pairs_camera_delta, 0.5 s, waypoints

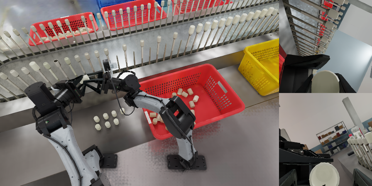R -223 -59 634, -93 -15 -35, -24 -49 84, 65. L -242 -54 629, 36 -65 67, -32 -76 -56, 28. Camera 874, -2 -54 -84

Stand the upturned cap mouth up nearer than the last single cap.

R: position x=-1 y=-2 z=+0 rotation rx=-0.5 ry=+0.1 rz=+0.2 grip=+1 | L: position x=+0 y=+0 z=+0 grip=-4
